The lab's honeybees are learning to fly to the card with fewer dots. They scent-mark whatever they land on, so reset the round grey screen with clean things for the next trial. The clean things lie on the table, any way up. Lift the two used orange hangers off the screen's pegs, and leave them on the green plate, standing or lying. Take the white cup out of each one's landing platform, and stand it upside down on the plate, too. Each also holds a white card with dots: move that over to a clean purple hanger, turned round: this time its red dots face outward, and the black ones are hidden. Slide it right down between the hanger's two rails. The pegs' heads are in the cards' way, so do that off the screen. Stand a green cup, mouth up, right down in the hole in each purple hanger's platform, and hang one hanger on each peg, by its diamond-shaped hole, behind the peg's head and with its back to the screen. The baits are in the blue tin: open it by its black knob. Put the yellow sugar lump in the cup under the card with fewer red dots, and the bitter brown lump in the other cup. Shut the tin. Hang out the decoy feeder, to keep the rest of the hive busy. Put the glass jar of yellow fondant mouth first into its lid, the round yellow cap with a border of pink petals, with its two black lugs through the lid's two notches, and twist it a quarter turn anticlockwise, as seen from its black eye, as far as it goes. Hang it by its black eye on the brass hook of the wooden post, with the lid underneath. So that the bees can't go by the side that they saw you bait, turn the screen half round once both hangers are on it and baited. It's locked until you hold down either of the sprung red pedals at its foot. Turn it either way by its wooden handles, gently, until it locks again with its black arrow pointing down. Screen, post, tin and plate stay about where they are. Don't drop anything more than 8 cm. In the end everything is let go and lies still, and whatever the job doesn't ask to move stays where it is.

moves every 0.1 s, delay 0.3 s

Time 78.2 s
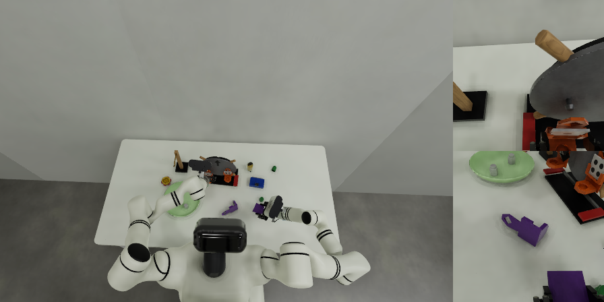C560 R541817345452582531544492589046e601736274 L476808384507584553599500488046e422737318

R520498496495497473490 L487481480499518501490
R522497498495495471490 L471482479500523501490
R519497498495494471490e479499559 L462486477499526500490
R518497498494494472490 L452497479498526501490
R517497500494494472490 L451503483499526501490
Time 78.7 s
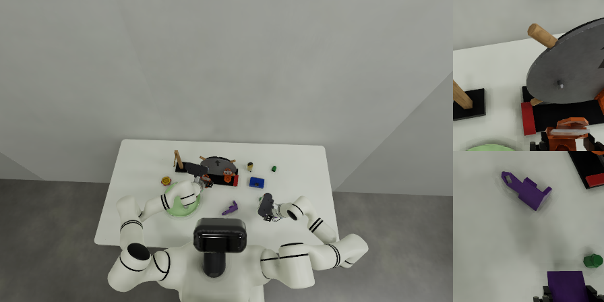C560 R550817341487597520537486592046e599734289 L472802376519585550594500465046e409732315

R513499500495495478490 L462511488499519500490
R506499500496495484490 L473514494499512500490
R508500499497497486490 L483515494498512500490
R508500499497497486490 L482515494498512500490
R513502497494496480490 L487520497499513499490
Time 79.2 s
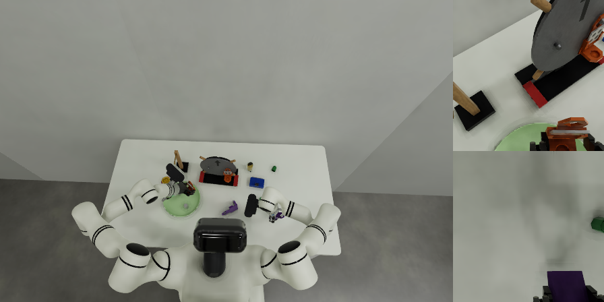C560 R559817339527596509523484596046e585735312 L453804368536586537570501429046e386718306

R516503496492494474490 L493525498499514499490
R513504495492492473490 L499526497498507499490
R512506495492492473490e441508510 L503524498
R508508496492493478490e445507504 L503520498
R502508499493494483490 L503517497
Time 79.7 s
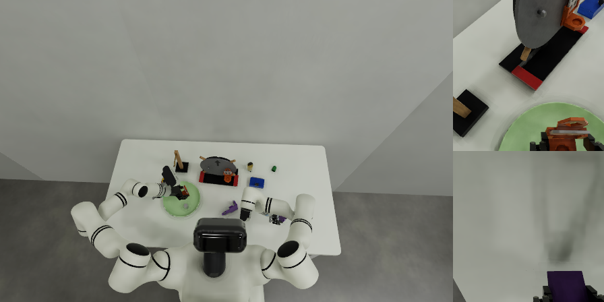C560 R568818336561579503510489599046e566739319 L447815367542587527552501415046e386719305

R499507498496496488490 L502512498
R496506498498497492490 L502510498
R497503500499498496490 L502508499
R498500501 L503506499
L502503499
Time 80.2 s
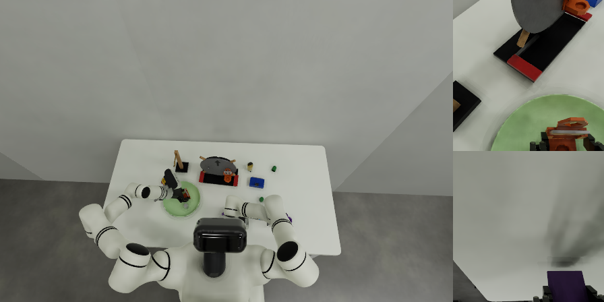C560 R572822335582558501500499600046e546743320 L447822367542587526552501415046e389724305

R501499502 L502501499
R501499502
R500499501
hold
hold
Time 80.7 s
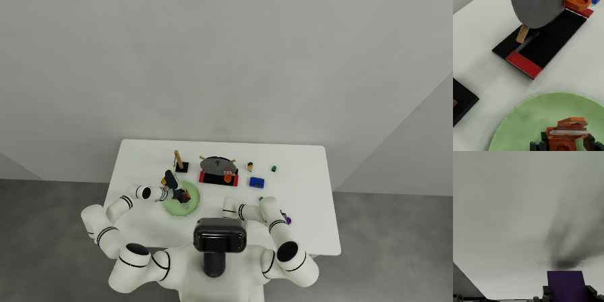C560 R571822335582557502499499600046e543744319 L447824367542587526552500415046e390726305

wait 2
R500504500
R500508500
R499509500
R499507499
R499504499
R499502499
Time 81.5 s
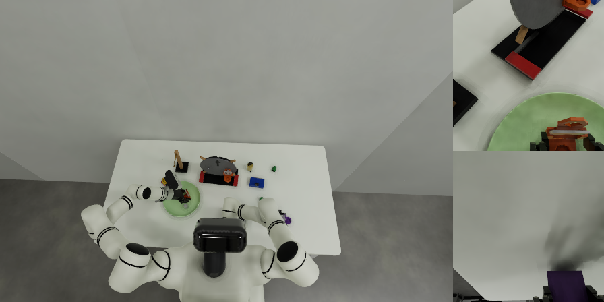C560 R571824335582557502499499600046e541744318 L448824366543587526552500415046e390726305

hold
hold
R500501500499500500514 L500500500500500500514
R500501500499500500511 L500500500500500500508
R497499500500500500510 L500498500500500500507
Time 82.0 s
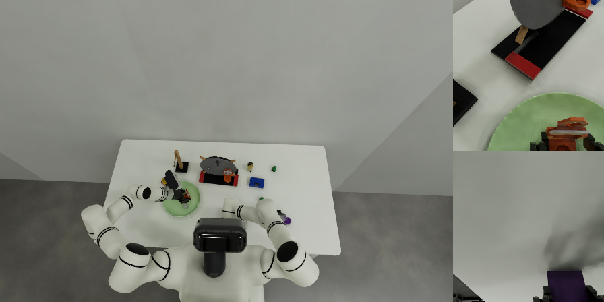C560 R571825335582557502499499600046e540745317 L448824366543587526552500415046e390726305

R496498499 L500496500
R487492499 L499491501
R479486498 L499487502
R483484499501501509500 L500487503500501501500
R492485500502502518500 L500489503
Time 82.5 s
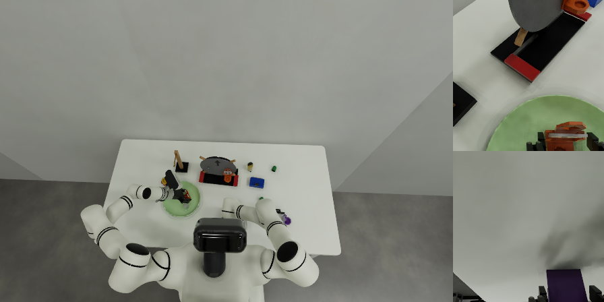C560 R569824335583556501499499600056e543744318 L449822366543586526553499415054e389725305

R511479504502504522500 L500493502
R515478504502505525500 L500495502
R522479503502505526500 L499498501
R524482502502504527500e590460481
R528485501502503527500e587455465 L498500501
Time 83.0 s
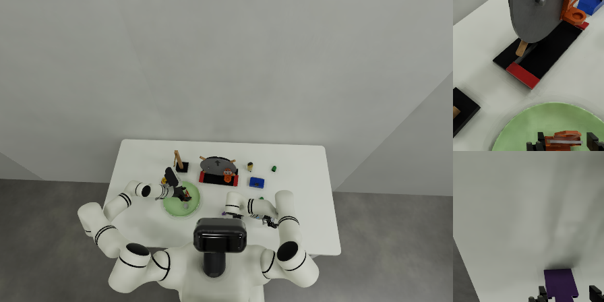C560 R562816335559581502502496600056e564735321 L450818367543586526552499415054e388722306

R529487502502503526500
R532490501500503526500
R531493499500502526500
R528497499500503520500
R522501496499503515500
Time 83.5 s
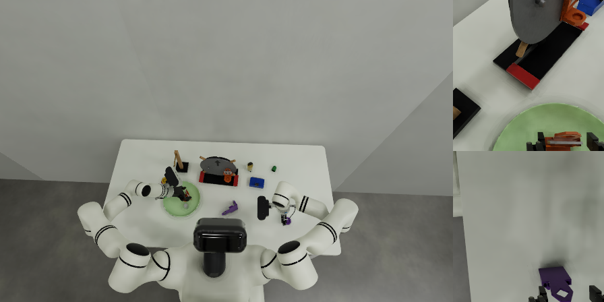C560 R570809336510599503504496600056e600718305 L450817367543587526552499415054e388722306

R514501499499502514500
R514502499499502514500
R511504500499501514500
R507507500499501514500
R504508500499500515500
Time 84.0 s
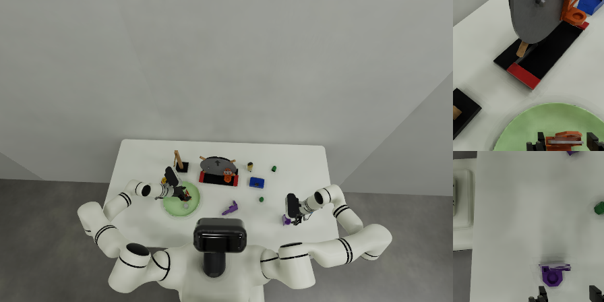C560 R579809335479598503504498600056e611711286 L449817367543587526552500415054e388722306

R504509499499500515500
R500511500499499517500
R496512501499498518500
R493509502499499514500
R491505503500499510500
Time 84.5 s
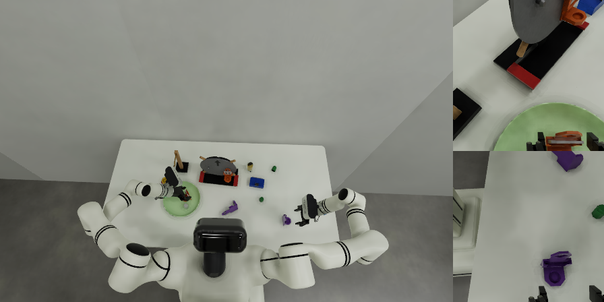C560 R584813335455589502502499600056e608718286 L449817367543587526552500415054e388722306

R494502504500499505500
R496501503
R499500502
hold
hold
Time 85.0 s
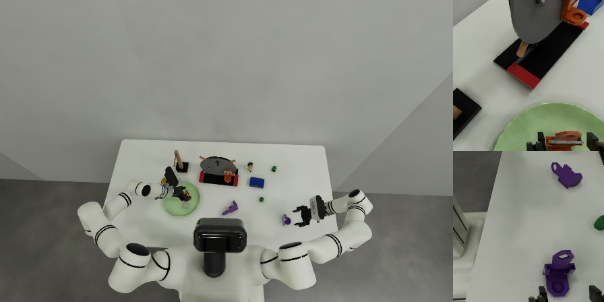C560 R582815336443582500500500600056e603725295 L449817367543587526552500415054e388722306

hold
R496505499
R491509499
R484515499
R481519499501499500500
R483517499
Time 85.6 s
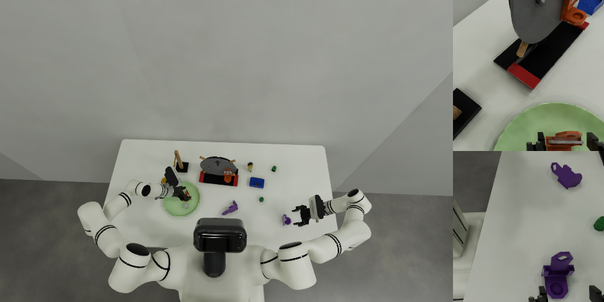C560 R580817335443582500500500600056e603727295 L449817367543587526552500415054e388722306

R488514498
R493509499
R495506499
R498503500
hold
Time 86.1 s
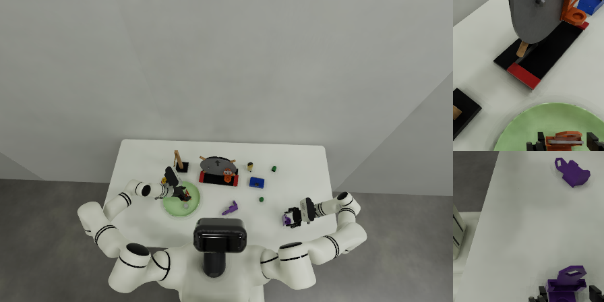C560 R573824335443582500499499600056e601730294 L449817367543587526552500415054e388722306

hold
hold
R500500500500499500460 L500500500499500501460
R500500500500499500460 L500500500499500501460
R500500500500500501460 L500500499500500500460
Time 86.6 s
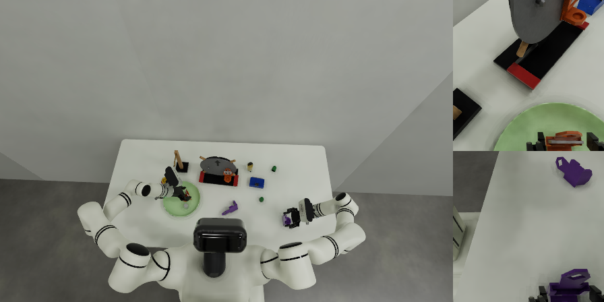C560 R573825335443582500499499600056e600731294 L449817367543587526552500415054e388722307

R500500500500500501460 L500501499500499500463
R500500501500500500460 L500500499500500500463
L500500500500500500463
R500496500 L500498500
R500492500 L500496500
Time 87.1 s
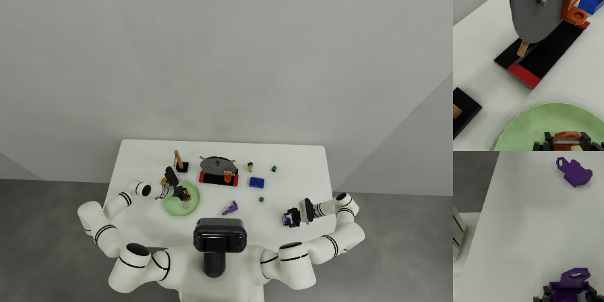C560 R573825335442582500499499600045e600731294 L449817367542587526552500415037e388721307

R502487500 L500493500
R503483501 L501490500
R493475502500502500490 L501487501
R484469504500504500490 L501485501
R469474506501504500490 L500480501
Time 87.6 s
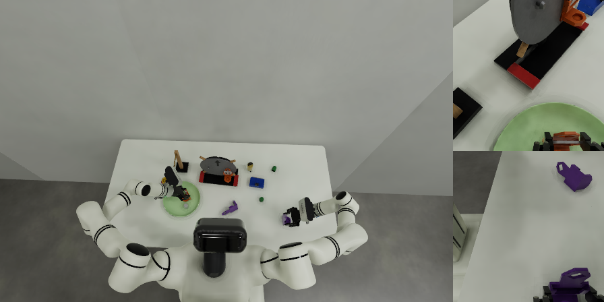C560 R572821335442582499498500600045e603729292 L449815367542587525553499415037e387719307

R459481507501504499490 L499476501
R450487508501504500490 L499470501
R450492509501504499490 L498467500
R448496509501504499490 L511466496500507500490
R445497511502503500490 L522468492500513500490
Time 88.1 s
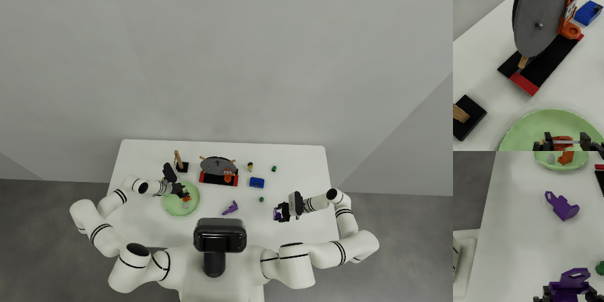C560 R554809339442582504507500600045e606725287 L449805367542587525553499415037e386713307

R445499511502503501490 L540470489501518500490
R444499511501504501490e487507526 L548474486501519500490
R443500510501504500490e483507530 L557477484500521499490
R444500512502503500490 L558481483500521499490
R451501510502502501490 L559484483500521500490
